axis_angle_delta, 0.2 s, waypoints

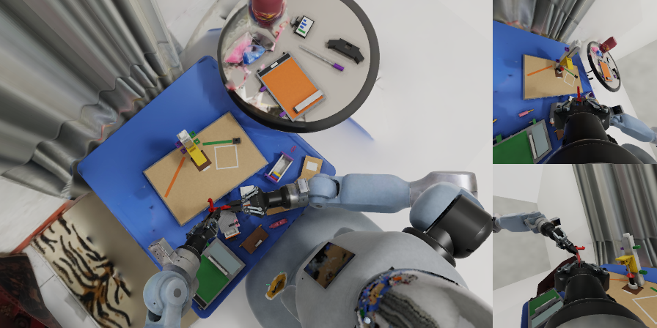R 343 60 173, 59 80 11, 80 -56 -23, 7. L 352 79 204, 20 -69 -70, -34 -72 61, 16. Camera 267 52 1304, 10 -11 -99, -73 -69 0

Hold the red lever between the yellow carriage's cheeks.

right position: 0.0 -0.1 -0.1; rotation: -0.34 -0.74 0.59 0.3; gripper: 0.0
left position: -0.9 3.1 2.9; rotation: -0.11 -0.24 0.97 0.5
